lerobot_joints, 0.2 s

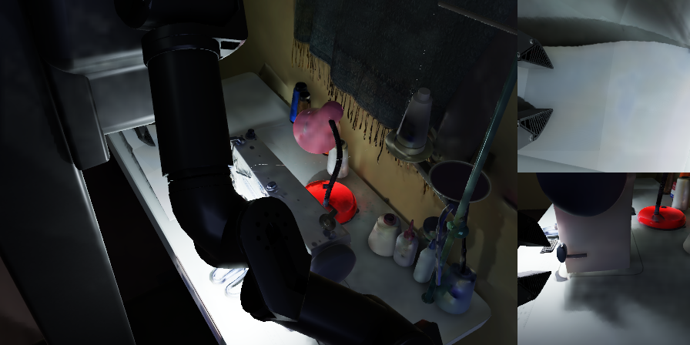R joints 15 -47 -2 -60 -25 45 80, 142 -415 107, 7 79 -61, -2 -61 -79, 29. L joints 40 45 -4 -88 -14 -7 -36, 112 338 27, 15 -40 -90, -94 -34 -1, 47. Camera -218 -821 1006, 36 63 -69, 87 -49 0
{"right_j1.pos": 15.2, "right_j2.pos": -46.7, "right_j3.pos": -2.1, "right_j4.pos": -60.3, "right_j5.pos": -25.4, "right_j6.pos": 44.7, "right_j7.pos": 80.4, "right_grip.pos": 28, "left_j1.pos": 40.4, "left_j2.pos": 45.0, "left_j3.pos": -4.2, "left_j4.pos": -87.8, "left_j5.pos": -13.7, "left_j6.pos": -6.9, "left_j7.pos": -35.9, "left_grip.pos": 46}

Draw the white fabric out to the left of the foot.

{"right_j1.pos": 15.2, "right_j2.pos": -46.7, "right_j3.pos": -2.1, "right_j4.pos": -60.3, "right_j5.pos": -25.4, "right_j6.pos": 44.7, "right_j7.pos": 80.4, "right_grip.pos": 28, "left_j1.pos": 38.1, "left_j2.pos": 47.1, "left_j3.pos": -3.5, "left_j4.pos": -80.3, "left_j5.pos": -12.1, "left_j6.pos": -12.0, "left_j7.pos": -37.2, "left_grip.pos": 45}
